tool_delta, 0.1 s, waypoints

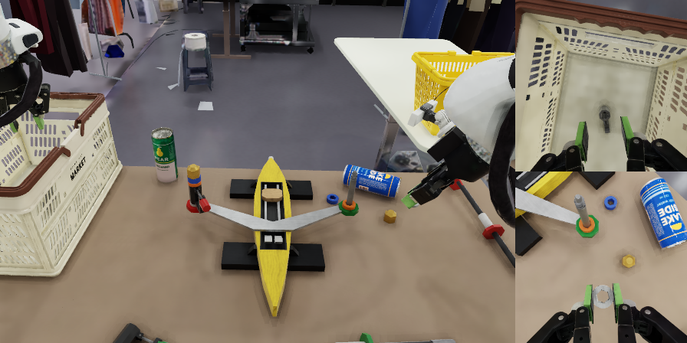R 308 462 601, -37 87 33, 66 0 75, 27. L -483 387 744, -9 95 31, 96 1 27, 43. Camera 585, 1 56 83, 100 -2 0

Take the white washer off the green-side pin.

R448506532501500500474 L500500500500500500499
